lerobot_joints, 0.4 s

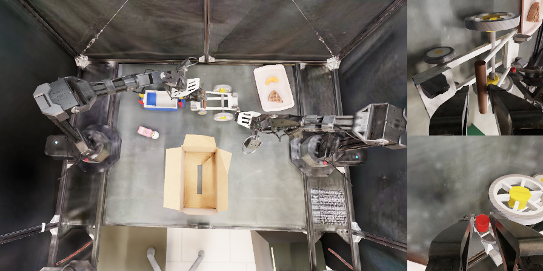R joints -17 -6 52 -46 15 -58, 142 -141 53, 34 44 -83, 1 88 48, 16. L joints 36 14 20 -53 31 -14, 204 14 93, -5 -68 -73, -1 -73 68, 21. Camera -144 -1 987, 21 1 -98, 2 -100 -1
{"right_j1.pos": -16.7, "right_j2.pos": -6.2, "right_j3.pos": 52.2, "right_j4.pos": -46.3, "right_j5.pos": 14.9, "right_j6.pos": -58.3, "right_grip.pos": 24, "left_j1.pos": 36.0, "left_j2.pos": 13.8, "left_j3.pos": 20.2, "left_j4.pos": -52.6, "left_j5.pos": 31.4, "left_j6.pos": -13.7, "left_grip.pos": 32}

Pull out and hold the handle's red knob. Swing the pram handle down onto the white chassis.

{"right_j1.pos": -16.7, "right_j2.pos": -5.9, "right_j3.pos": 52.7, "right_j4.pos": -47.5, "right_j5.pos": 15.1, "right_j6.pos": -56.8, "right_grip.pos": 0, "left_j1.pos": 37.6, "left_j2.pos": 9.4, "left_j3.pos": 18.7, "left_j4.pos": -42.5, "left_j5.pos": 36.4, "left_j6.pos": -22.9, "left_grip.pos": 34}
